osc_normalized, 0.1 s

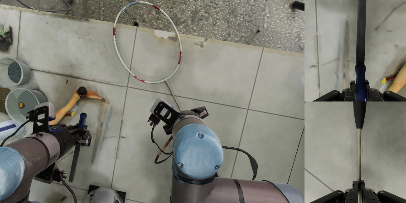R 395 -10 44, 0 0 -100, -61 79 0, 7. L 301 297 84, 0 0 -100, 5 100 0, 19. Camera 500 55 642, -13 6 -99, 18 -98 -9

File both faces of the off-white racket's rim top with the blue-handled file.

[0.005, -0.033, -0.004, -0.001, 0.006, 0.073, 1.00, 0.003, 0.000, 0.003, 0.000, 0.000, 0.000, 0.99]
